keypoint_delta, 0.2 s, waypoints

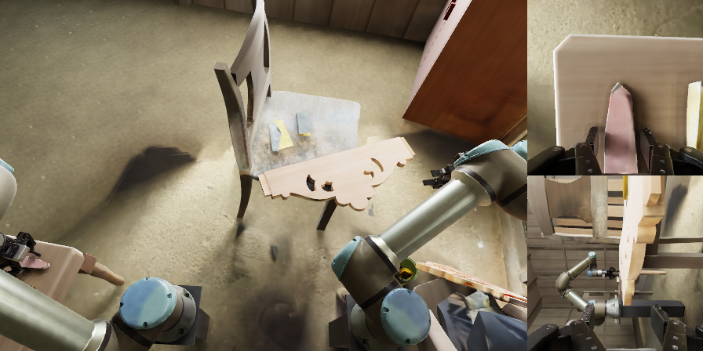R 613 952 559, -99 0 -11, 0 100 0, 62. L -727 998 266, 0 100 0, -20 0 -98, 47. Camera 994, 1 86 51, 100 -2 0

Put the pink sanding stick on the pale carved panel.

R500499500499506500500497500 L501500500508500539492499463
